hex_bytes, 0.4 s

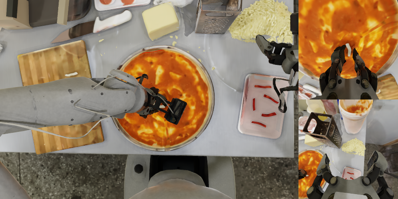R 247 609 155, -13 58 80, 99 3 15, 121. L -66 807 -24, 32 94 -13, -40 0 -92, 20. Camera 833, -11 99 -1, 99 11 0

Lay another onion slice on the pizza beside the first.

8008008008008008000007D280A5E78277F276DC88
